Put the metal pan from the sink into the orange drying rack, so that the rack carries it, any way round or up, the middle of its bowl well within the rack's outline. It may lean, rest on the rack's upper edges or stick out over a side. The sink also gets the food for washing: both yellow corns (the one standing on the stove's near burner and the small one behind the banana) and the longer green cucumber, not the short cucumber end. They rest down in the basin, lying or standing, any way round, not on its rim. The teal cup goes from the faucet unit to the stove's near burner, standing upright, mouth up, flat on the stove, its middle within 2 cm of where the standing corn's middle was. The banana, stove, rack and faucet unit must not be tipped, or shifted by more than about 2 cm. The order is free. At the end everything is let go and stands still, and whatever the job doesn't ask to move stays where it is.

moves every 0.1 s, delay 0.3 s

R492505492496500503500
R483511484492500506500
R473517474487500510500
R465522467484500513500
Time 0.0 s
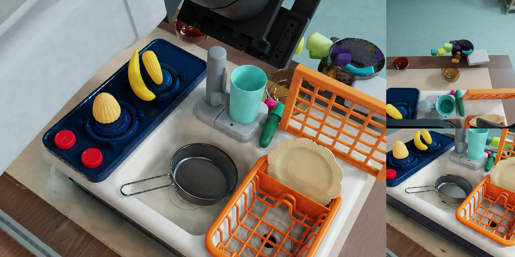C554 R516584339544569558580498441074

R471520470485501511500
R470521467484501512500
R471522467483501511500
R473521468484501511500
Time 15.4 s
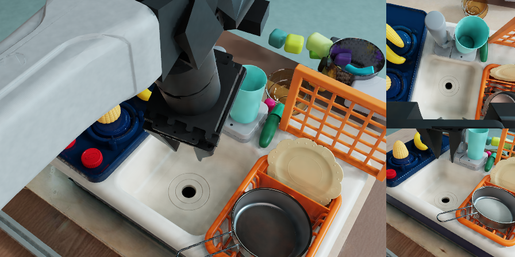C554 R496609322512593534594501465029

R485503547502474499500
R486504547502474499500
R487506548501473500500
R490507545501475500500
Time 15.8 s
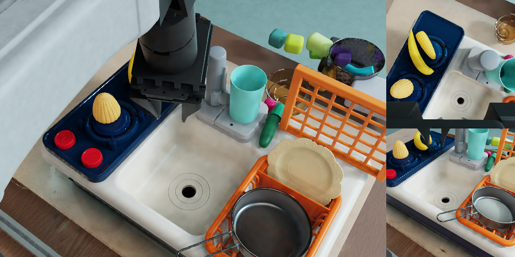C554 R491608336502593537600501491029

R493508533501481500500
R493510526500483500500
R495509523500484500500
R495509525500485500500
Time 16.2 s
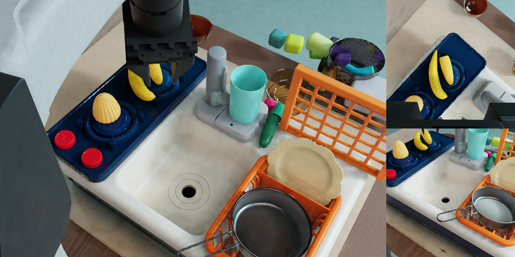C554 R488609348494593538599501513029

R495510521499487501500
R495511514498490501500
R495510511498491501500
R495510509498492501500
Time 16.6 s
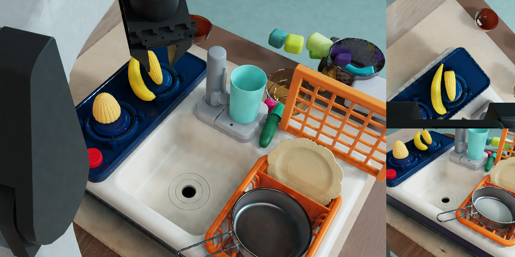C554 R487609356489592538596500528029

R495510510498492501500
R496511510497493501500
R496511510497493501500
R496511508497494501500
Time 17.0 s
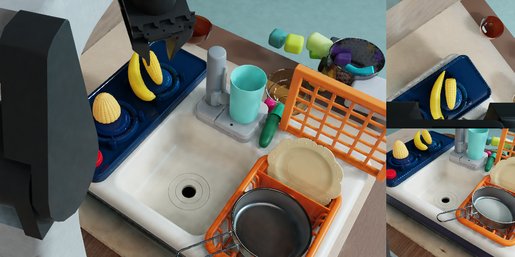C554 R486610359487592538594499534029

R496510504497495501500
R497509502497497501500
R497509501497498501500
R497509501497498501500
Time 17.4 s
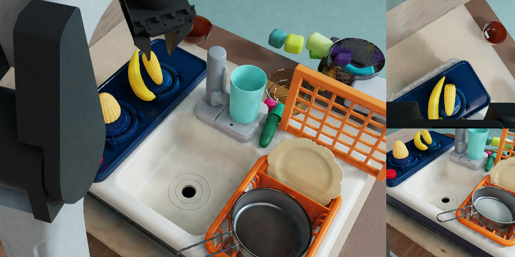C554 R486610362485592537592499539029

R497510501497498501500
R497509501
R498505501
hold
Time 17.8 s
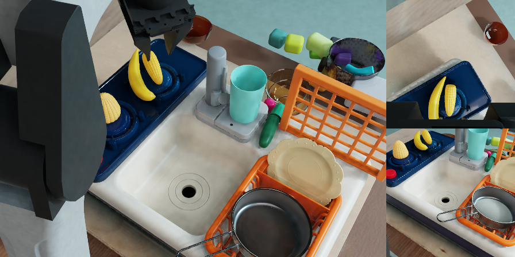C554 R485611362484592536591500541029

hold
hold
hold
R500508501
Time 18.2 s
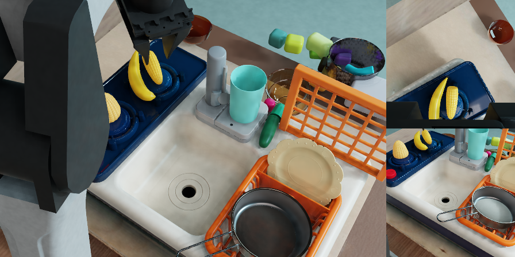C554 R485613362483592534591501541029

R500514501
R500516501
R500518502
R500515504
R500514505
R499512504
R499512504
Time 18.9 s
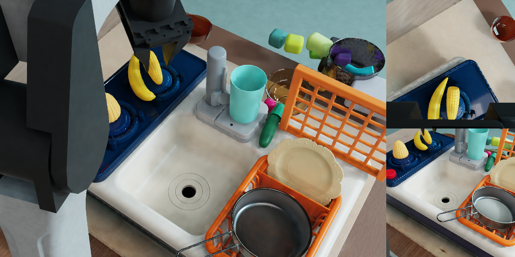C554 R485617362483593533591502542029

R499512504
R500514504
R500514503
R500512502
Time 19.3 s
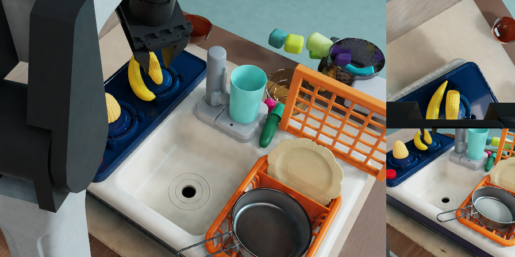C554 R484619363483592534591501542029

R500509501
R500507501
R501507500
R501507500
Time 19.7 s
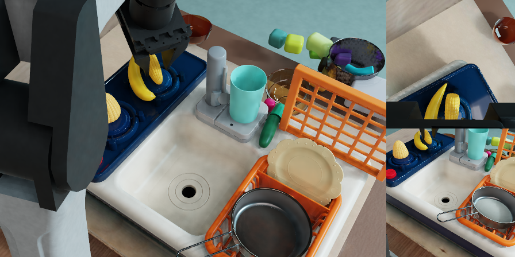C554 R484620364483592534591501542029

R501506500
R500504500500502500470
R501502500500502500470
R501501500500501500482
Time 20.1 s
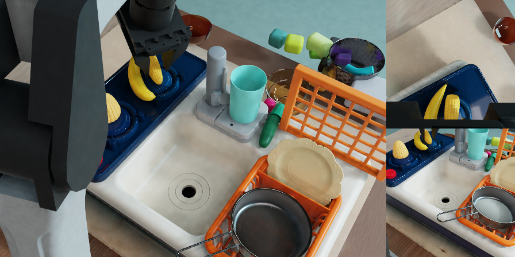C554 R484622364483592534591501543029

R501500500500501500484
R501500500500501500485
R501500500500501500485
hold
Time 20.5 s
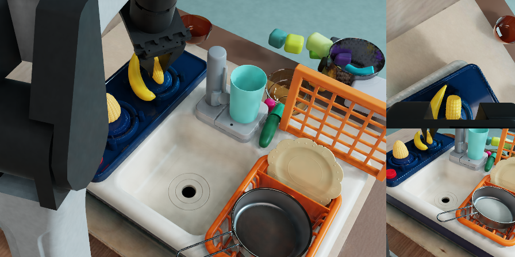C554 R484622364483592534591502541016

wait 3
R502485496
R503469492
R507467478502503500490
R510469466505507500490
R512476453505510501490
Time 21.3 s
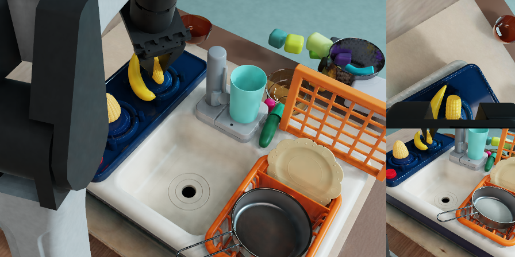C554 R484621363483593534591502541015

R507480462505508501490
R506483469507507501490
R507489468507508501490
R507492460507509502490
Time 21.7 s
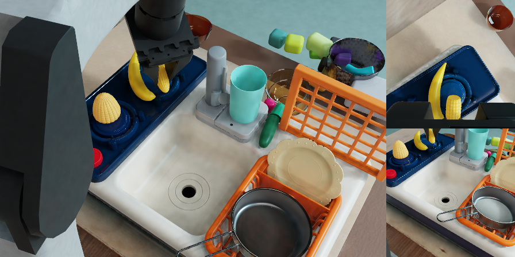C554 R488615352486592538595501532015

R507489469507507501490
R507495476509508501490
R507506478510510501490
R508516473510512502490
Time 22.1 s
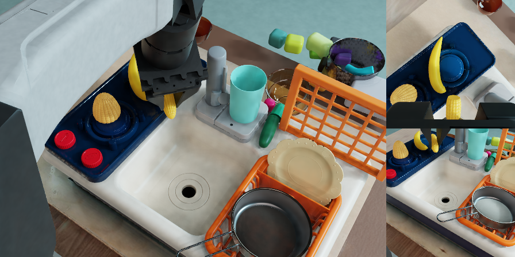C554 R491616340490590542598501522015

R509522482510512502490
R508524498511511500490
R507527509512509500490
R506517512511507499490
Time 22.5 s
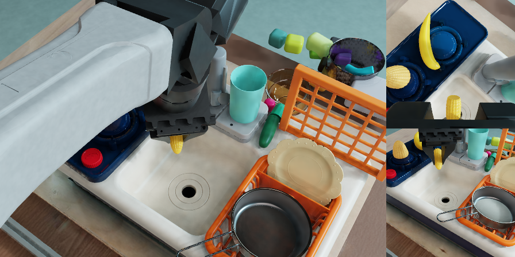C554 R493623329494588547600502509015

R507512514510505498490
R508507515510503497490
R507509513509502497490
R505510509506501499490
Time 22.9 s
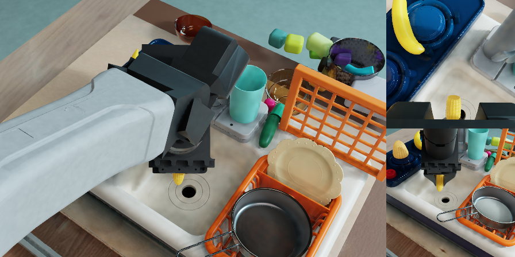C554 R494635328497586550600503501015

R505508508505501499490
R504505508504500499490
R503505507504500500490
R502504505503500500490
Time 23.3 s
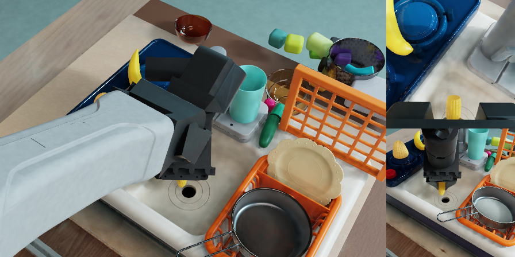C554 R495639330500584554600501499015

R501504505
R500504504
R501504504
R500501503
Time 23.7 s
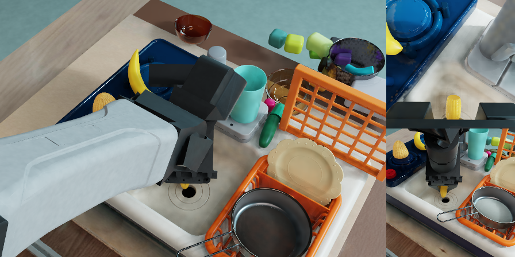C554 R496642331501583555600501498015

R500500503
R500500503
R500500503
R500500503501499500515
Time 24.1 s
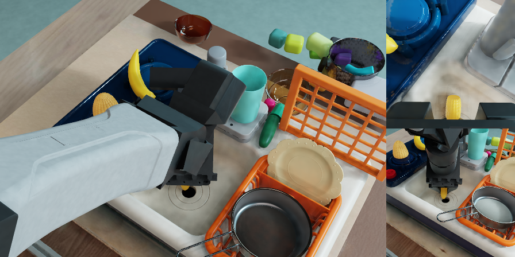C554 R496644331501583556600501497015

R500500503501499500515
R500500502501498500515
R499498501
R499497501
R499497501
R500497500
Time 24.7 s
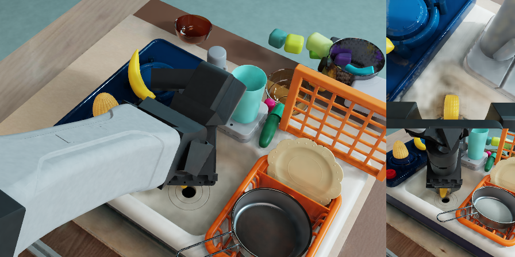C554 R496645332501583556600501497030

R500497500
R500497500
R500497500
R501497500
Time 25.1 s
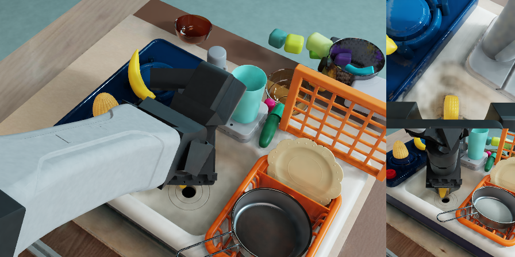C554 R496644332500582557600501498030

R501497500
R501497500
R501497501
R501496502
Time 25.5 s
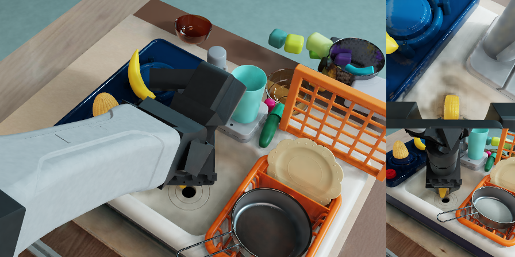C554 R495645331500583556600501499030

R501497502
R501498502
hold
hold
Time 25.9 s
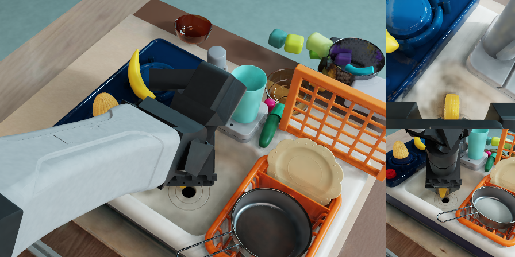C554 R496644332500583556600501499030

hold
R499487498499504500500
R498474496498507501500
R497455493496511501500
R495446489494514501500
R487446485491516503500
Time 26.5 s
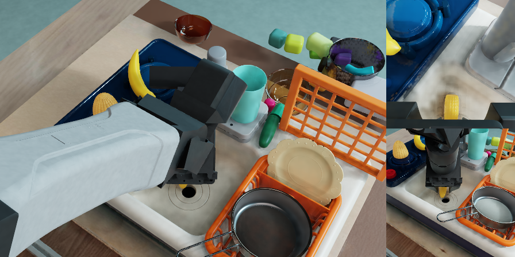C554 R496641332501582557600501497030

R480452480488518505500
R467464482485520506509
R456473486484521506509
R453486492485521505513
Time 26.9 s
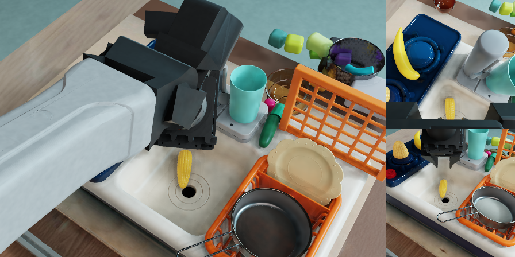C554 R495619334509581558599499486030

R459496496486522504506
R470504499486522503505
R485508497489518501500
R490507500492516500506
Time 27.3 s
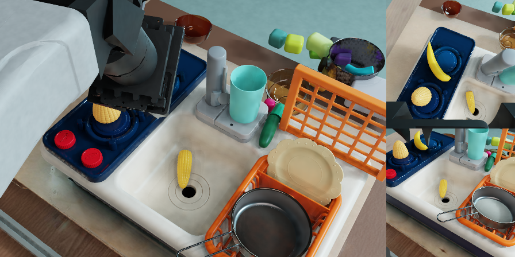C554 R480608335510585552597502478045

R490506502494514499506
R489506507494512499500
R488507508495509499500
R492507506495509499500
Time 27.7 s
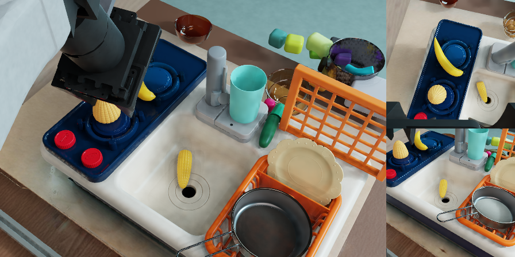C554 R472608336515590542593502463054

R496506503496507498500
R497505503497506498500
R497506503497505498500
R496506504497505498500
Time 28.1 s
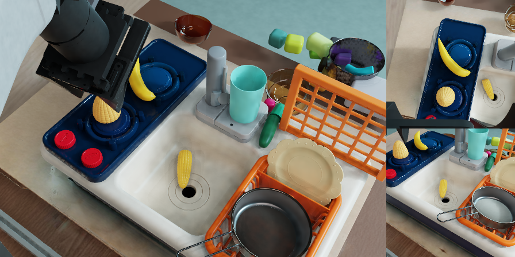C554 R468608339516591539591502458054

R495507505496505498500
R496507505496505498500
R498506503497504498500
R501506501497503498500
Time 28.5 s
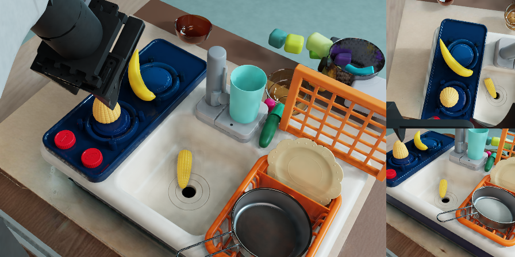C554 R466608340517591538590501456054

R502506500498502498500
R502505500498502498500
R502505500498502498500
R502505500498502498500
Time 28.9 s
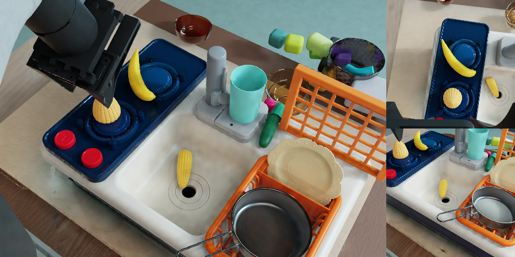C554 R465609341518591537589501454054

R501505500498501498500
R501505500
R500503499
R500502499
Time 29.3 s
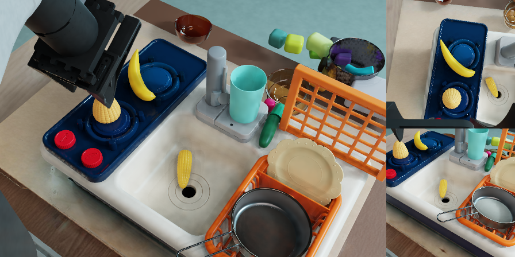C554 R466609341519591536588500453054

R500502499
hold
hold
hold
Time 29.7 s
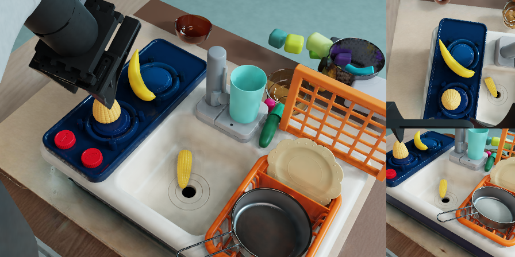C554 R466610341520591535588499453054

hold
hold
hold
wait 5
R501509504
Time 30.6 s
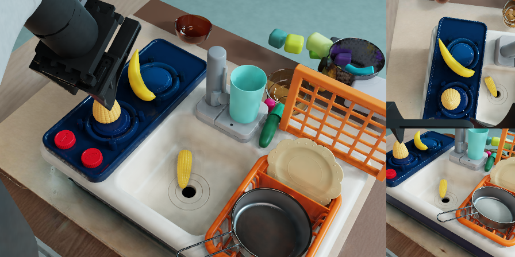C554 R466610341520591535588498453054

R502516507
R502517508
R502515512
R502511514503500501500
R503509514503500501500
R503507512503500501500
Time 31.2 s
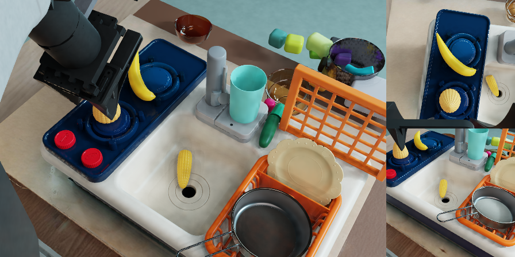C554 R466616340521593532588497453054

R502506510503499501500
R501506509503499501500
R501507509
R501507509
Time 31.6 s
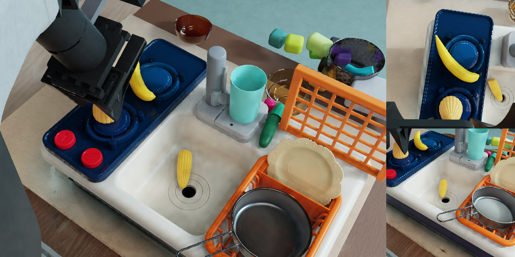C554 R467619342521592533588497452054

R502506509
R501503508
R500501507
R500500506
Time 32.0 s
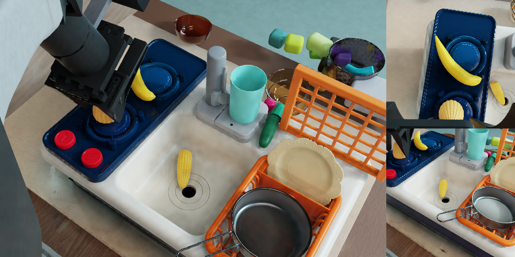C554 R467621343521592533588497453054

R500500505
R500500504
R500500504
R500500503501499501460
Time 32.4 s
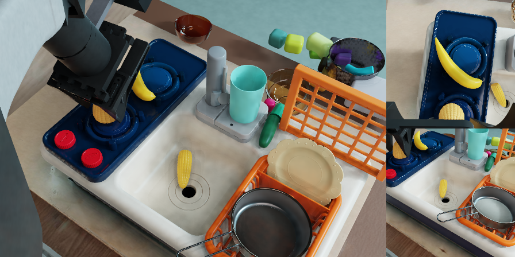C554 R467621344521592534588497453054

R499500502501499501460
R499500501500500501460
R500500501500500500466
R500500500500500500466
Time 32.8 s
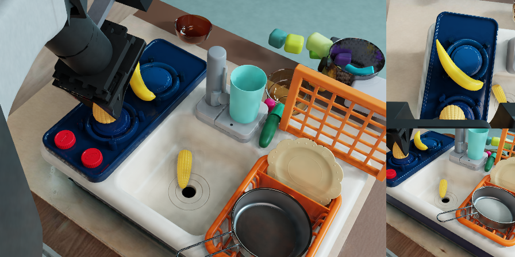C554 R467621345520592535588499453034

R500500500500500500467
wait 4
R501486499500502500490
R503472498499503500490
R513469488499505501490
R524472478500506501490
R528482467498506501490
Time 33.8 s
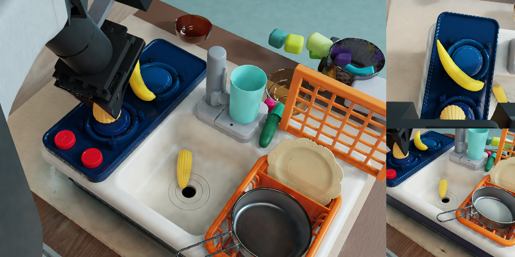C554 R467620345520592534588498453034

R528487461497504500490
R527492459497502500490
R526496460497501500490
R527498460497501501490
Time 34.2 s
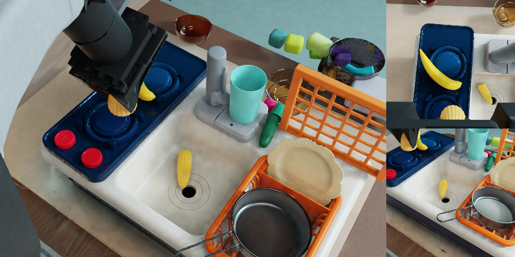C554 R476613340522592534584500446034

R527499462498501501490
R525500464498501501490
R518513471498501500490
R511525478498500500490
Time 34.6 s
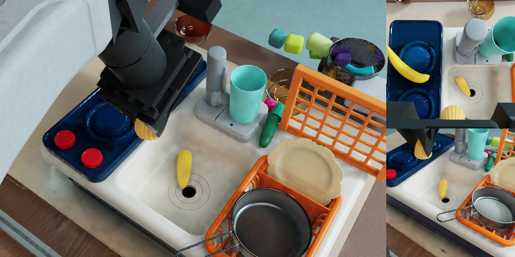C554 R487613329522593531580500441034

R507531484499500500490
R505533494501501500490
R505530502504502498490
R504527507505502497490
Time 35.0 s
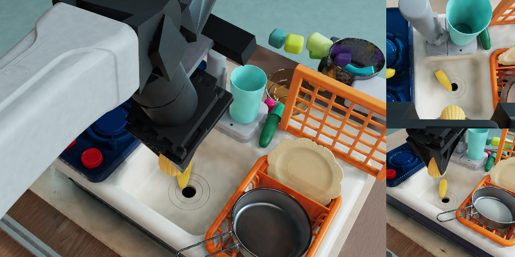C554 R492622320521595524578498438034

R504523508505501497490
R505518509506501497490
R505515509505501497490
R504513508504501498490
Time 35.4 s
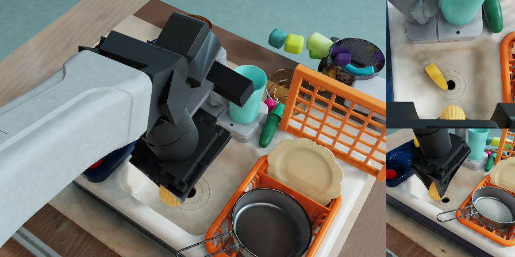C554 R492633318521595522578498437034

R503511507503501498490
R503506505503501498490
R502505504
R502505503
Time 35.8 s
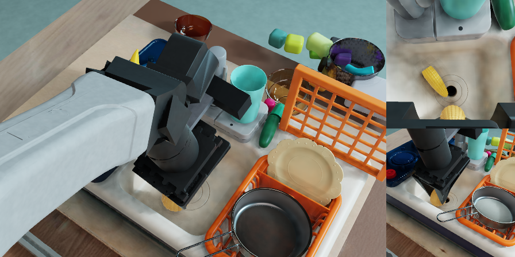C554 R492639319522594525578499437034

R501506502
R501508501
R501507501
R501504502
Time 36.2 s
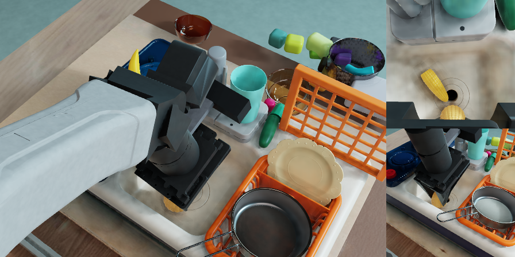C554 R493641319522594526578499437034

R501501502
R501499502
hold
R500500500500501500514
